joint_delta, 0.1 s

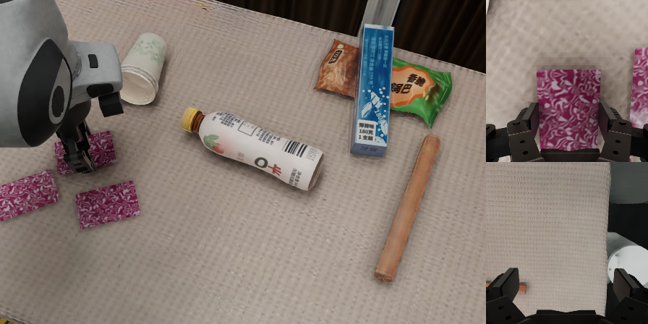R joints 1 -40 1 -155 0 113 45, 325 -245 290, -2 -1 -100, -100 -2 2, 85. L joints 11 16 5 -145 -6 161 28, 438 386 24, 1 -1 -100, -78 -62 0, 53. Camera 151 7 751, 43 18 -88, 40 -92 0

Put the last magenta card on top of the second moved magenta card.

L463433508432522502447488
